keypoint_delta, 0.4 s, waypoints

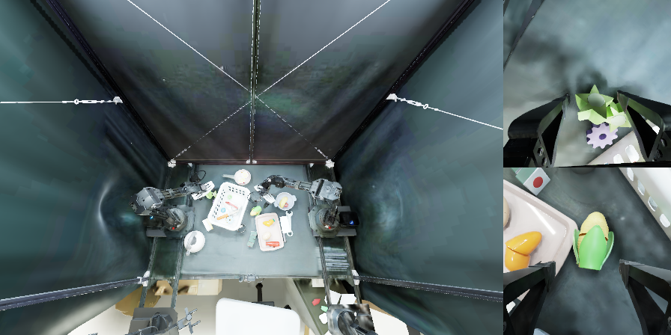R 76 1183 322, -27 85 -45, -65 18 74, 59. L -274 1245 416, 5 97 23, 81 -17 57, 60. Camera 1269, 2 90 44, 100 -2 0

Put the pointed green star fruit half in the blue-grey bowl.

R501505503497501499494501509 L499500500506497503499501499
